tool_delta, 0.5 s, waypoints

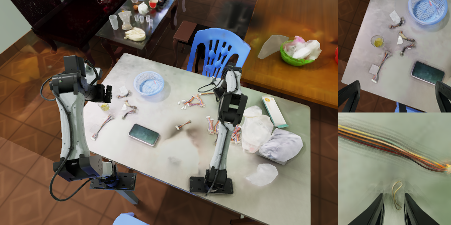R 309 936 668, -5 100 5, 90 2 45, 28. L -287 646 475, 3 87 49, 100 0 -5, 98. Camera 956, 1 85 52, 100 -1 0

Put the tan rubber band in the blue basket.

R497503517499502500499
